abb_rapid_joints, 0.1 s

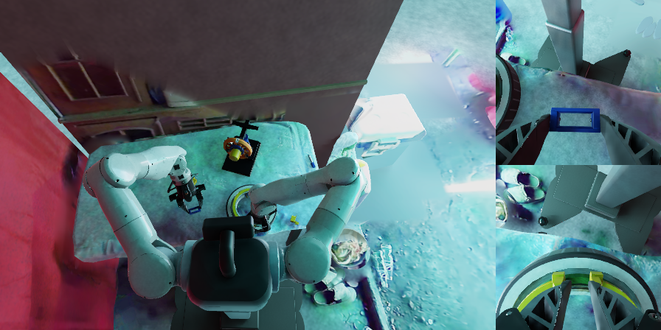R joints 10 -52 -43 -123 -27 -16 53, 265 -108 81, 0 0 -100, -29 96 0, 21. L joints -30 -64 67 -95 -27 -43 -47, 313 164 147, -43 -14 -89, -30 95 -1, 47. Camera -169 -33 1320, 50 -3 -86, -5 -100 0
T_ROB_R: MoveAbsJ [10.1,-52.3,-43.0,-123.1,-27.4,-16.0,52.8], vmax, fine, tool0;
T_ROB_R: g_MoveTo 20.9;
T_ROB_L: MoveAbsJ [-30.5,-63.5,66.8,-95.0,-26.6,-43.2,-46.8], vmax, fine, tool0;
T_ROB_L: g_MoveTo 47.3;

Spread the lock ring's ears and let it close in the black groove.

T_ROB_R: MoveAbsJ [10.0,-52.5,-42.9,-122.8,-27.3,-16.1,52.7], vmax, fine, tool0;
T_ROB_R: g_MoveTo 8.2;
T_ROB_L: g_MoveTo 33.7;
